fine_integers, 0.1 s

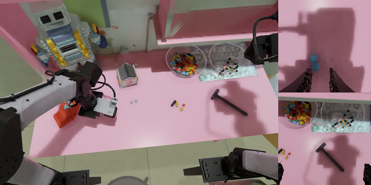R 281 -350 308, 48 1 -88, 2 -100 0, 94. L 250 166 24, -6 -13 -99, -95 30 2, 24. Camera 2 24 704, 43 -4 -90, -9 -100 0
28061,-35023,30772,-30359,-320,-7759,9400,24990,16643,2424,17909,-24319,1032,2365

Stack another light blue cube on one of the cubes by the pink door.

28058,-35015,30780,-30354,-319,-7764,9400,25573,16503,1483,17912,-24413,1102,2444
